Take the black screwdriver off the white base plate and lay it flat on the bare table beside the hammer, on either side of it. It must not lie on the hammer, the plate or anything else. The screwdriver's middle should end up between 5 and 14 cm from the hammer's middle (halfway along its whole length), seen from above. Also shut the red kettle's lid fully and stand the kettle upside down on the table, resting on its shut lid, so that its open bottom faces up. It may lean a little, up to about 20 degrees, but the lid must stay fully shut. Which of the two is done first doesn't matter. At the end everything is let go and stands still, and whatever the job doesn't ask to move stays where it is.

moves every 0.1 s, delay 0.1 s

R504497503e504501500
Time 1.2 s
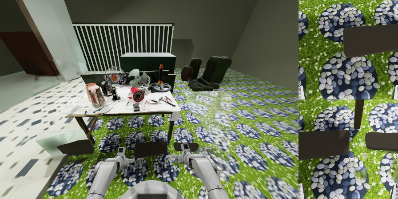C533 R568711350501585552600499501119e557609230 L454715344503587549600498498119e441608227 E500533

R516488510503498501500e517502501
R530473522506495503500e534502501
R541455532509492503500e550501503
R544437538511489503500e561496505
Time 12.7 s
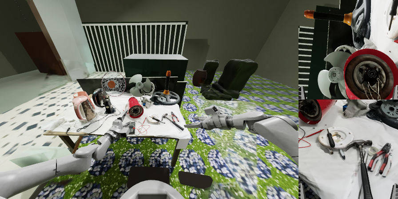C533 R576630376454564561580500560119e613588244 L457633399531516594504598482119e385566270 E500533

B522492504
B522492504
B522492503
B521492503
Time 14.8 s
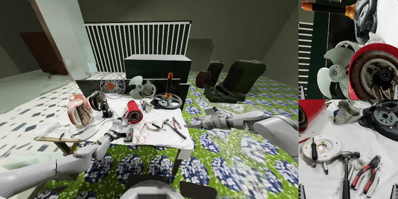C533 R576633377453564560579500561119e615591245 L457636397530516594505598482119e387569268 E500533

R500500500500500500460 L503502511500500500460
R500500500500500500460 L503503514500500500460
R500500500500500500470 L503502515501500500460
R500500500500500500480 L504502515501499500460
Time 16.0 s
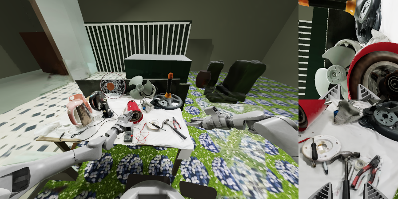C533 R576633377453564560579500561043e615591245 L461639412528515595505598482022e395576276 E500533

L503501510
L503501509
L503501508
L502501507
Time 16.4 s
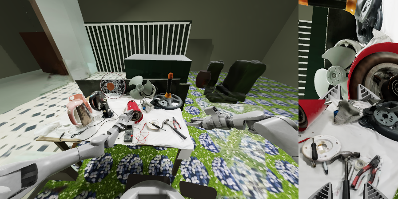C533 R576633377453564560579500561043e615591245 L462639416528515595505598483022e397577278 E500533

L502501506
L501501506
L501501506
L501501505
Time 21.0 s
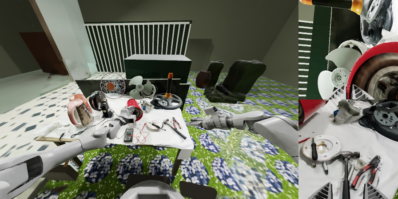C533 R576633377453564560579500561043e615591245 L464631423529516594505598482005e397575282 E500533

L500498501
hold
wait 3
L499494502498498500495
L498489503497497499495
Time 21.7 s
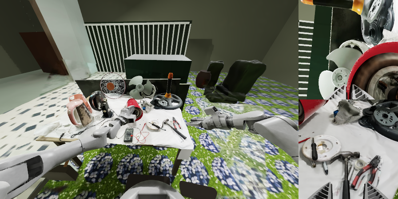C533 R576633377453564560579500561043e615591245 L464630424528516595505598482005e397575282 E500533

L498485504496497499495
L498487504496496499495
L498486504496496499495
L499487503496497499495
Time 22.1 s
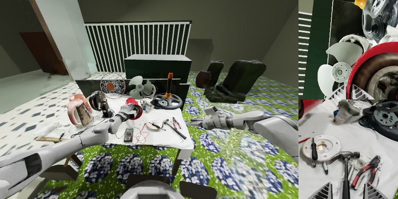C533 R576633377453564560579500561043e615591245 L463625425523521595508597477005e396573283 E500533

L499487503496497499495
L497487504496496498495
L498486504496496498495
L499486504496496498495
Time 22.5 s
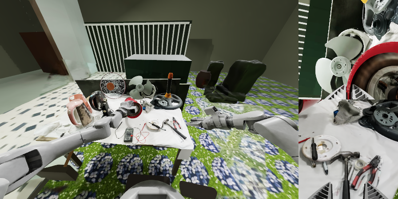C533 R576633377453564560579500561043e615591245 L462620427518526595512595472005e396571284 E500533

L499486505496496498495
L499486505496496498495
L500486504496496498495
L500486504496496498495
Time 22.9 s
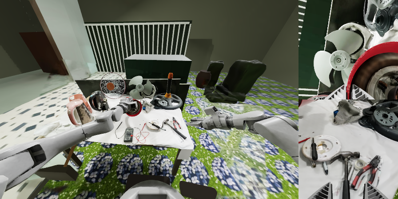C533 R576633377453564560579500561043e615591245 L460615429513531594517593467005e397569287 E500533

L499486505495496497495
L498485505495496497495
L498484505495495497495
L499485505496495497495
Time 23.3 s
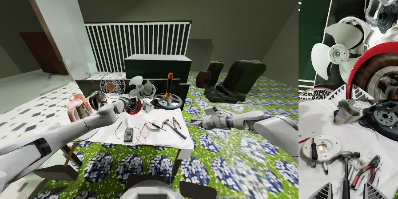C533 R576633377453564560579500561043e615591245 L459610431508538592523589461005e399567291 E500533

L499485505496495497495
L498486505495495496495
L498485506495495495495
L496485506495494495495
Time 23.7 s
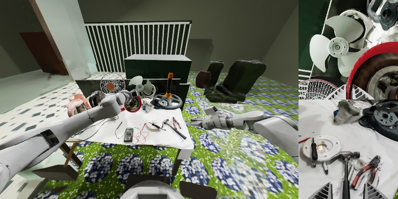C533 R576633377453564560579500561043e615591245 L458605432503544590531585457005e402564296 E500533

L498490504496496497495
L498490504496496496495
L496491505494494495495
L494488506493493494495
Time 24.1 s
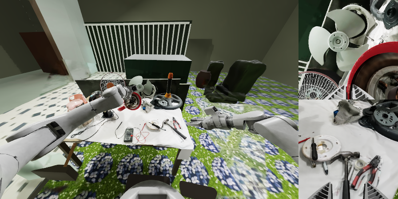C533 R576633377453564560579500561043e615591245 L456601434499550587539580454005e404560301 E500533

L497489505495495496495
L497489505495494494495
L495491505493492492495e514491514
L495491505494493493495
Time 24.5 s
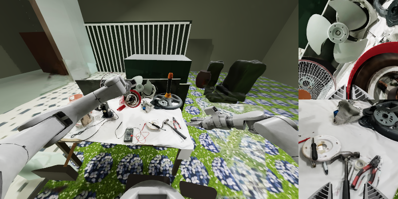C533 R576633377453564560579500561043e615591245 L453597436495558581551572452005e409556307 E500533

L494491506495492491495
L492492506493490488495
L495503503490489485496e538515514
L502512500489490484496e534506514
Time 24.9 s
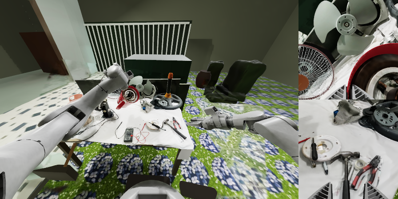C533 R576633377453564560579500561043e615591245 L446591439492564576567560456005e418557311 E500533

L504510502492491484496
L501505503494491484496
L499507502494491484496
L501508501495492484496
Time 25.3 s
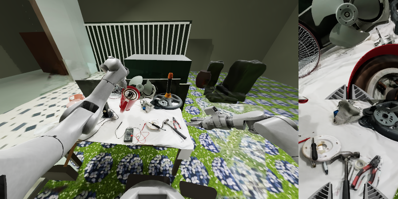C533 R576633377453564560579500561043e615591245 L444593440497573568585538463004e428558315 E500533

L501508502496493484496
L502510502497493483496
L502510502498493482496
L505512502498494482496
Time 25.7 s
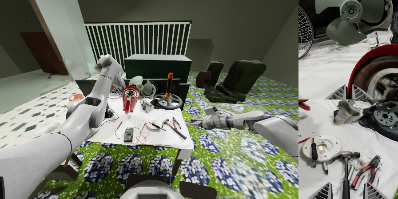C533 R576633377453564560579500561043e615591245 L440596442507575565596514474004e432558317 E500533

L506512502499495482496
L506511503501496483496
L507509502501498488496
L508506501501500492496
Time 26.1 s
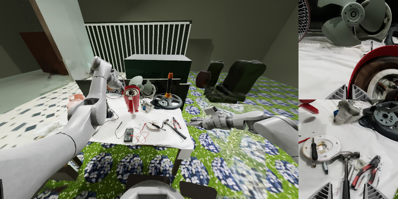C533 R576633377453564560579500561043e615591245 L439601443518573566598491484005e433562316 E500533

L509506497501501495496
L508510493
L509513491e508515495
L509514490e509515494
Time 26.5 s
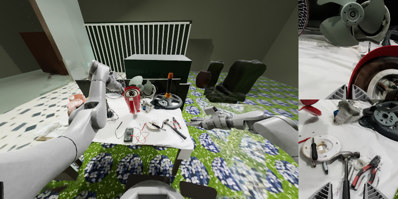C533 R576633377453564560579500561043e615591245 L440604441521571567598486485005e433566314 E500533

L511512491
L509507494
L506509494
L506511493
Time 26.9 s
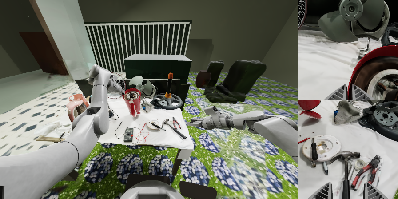C533 R576633377453564560579500561043e615591245 L441608438521571567598485485005e435571312 E500533

L507513492
L507512493
L507510494
L506508495
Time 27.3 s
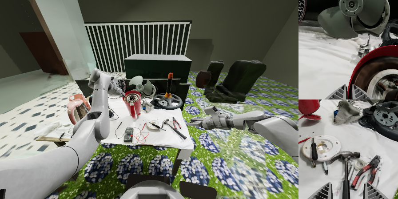C533 R576633377453564560579500561043e615591245 L441612436521571567598485485005e436575309 E500533

L506507496
L506507497e509506498
L505507497e509505498
L510506498
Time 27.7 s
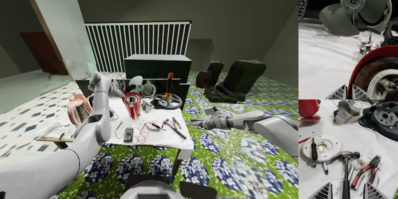C533 R576633377453564560579500561043e615591245 L440615434520571567598486486005e437578308 E500533

L509505498
L506505498
L506504498
L506504498
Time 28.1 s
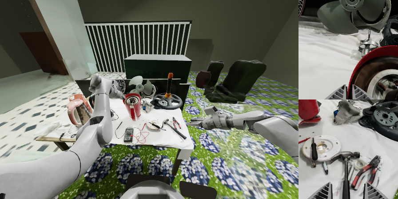C533 R576633377453564560579500561043e615591245 L441618434521571567598485485005e439580307 E500533

L506503499
L506502499
L507502500
L507502500
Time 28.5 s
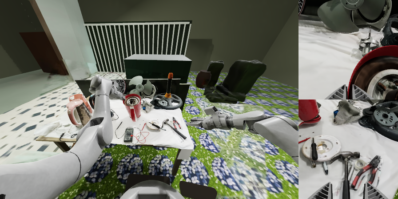C533 R576633377453564560579500561043e615591245 L441619433521571567598486485005e439581306 E500533

L507502500
L507502499
L507503499e506501500
L507502500e507501500
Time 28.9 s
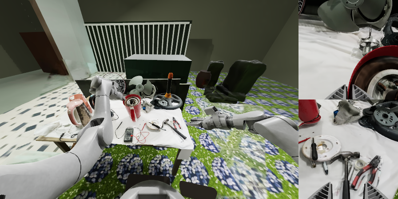C533 R576633377453564560579500561043e615591245 L441620433521571567598485485005e440581306 E500533

L509502500
L509501500
L507502500
L506503499
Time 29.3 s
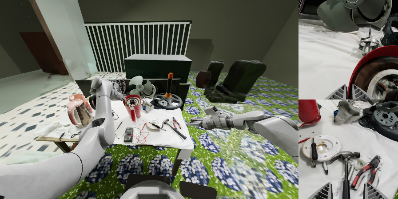C533 R576633377453564560579500561043e615591245 L442621433521571567598485485005e441582305 E500533

L506503499
L505502500
L505500500
L507500500
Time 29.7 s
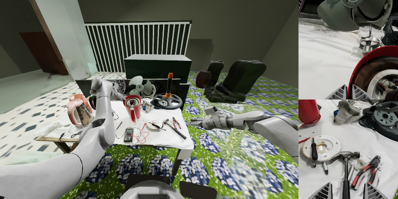C533 R576633377453564560579500561043e615591245 L441622433521571567598485485005e441582305 E500533

L507500500
L507500500
L506499500
L504499500
L502500500
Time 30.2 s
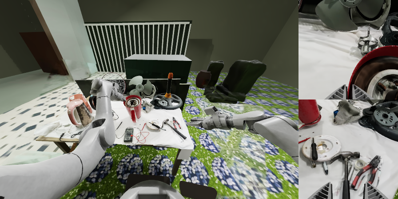C533 R576633377453564560579500561043e615591245 L442622433522571567598485484005e442582305 E500533

hold
hold
L502499500499500501496
L503499500
L501499500500499502496
